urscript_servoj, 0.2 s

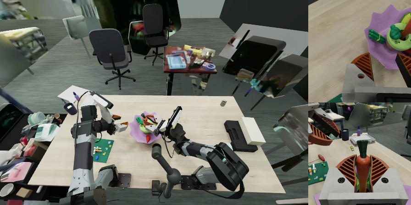R joints 39 78 26 57 -21 1, 281 61 248, 49 87 8, 87 -50 1, 26. L joints 16 57 64 -63 38 41, 256 201 258, 59 -47 -65, -61 -79 1, 52. Camera -130 -7 877, 66 3 -75, 3 -100 -1
servoj([0.6739, 1.3666, 0.4561, 0.9968, -0.3708, 0.0127]) # right
rq_move(193) # right
servoj([0.2819, 1.0000, 1.1231, -1.1059, 0.6658, 0.7195]) # left
rq_move(133) # left

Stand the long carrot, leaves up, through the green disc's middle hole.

servoj([0.6629, 1.4073, 0.4360, 1.0013, -0.3813, 0.0140]) # right
rq_move(205) # right
rq_move(132) # left
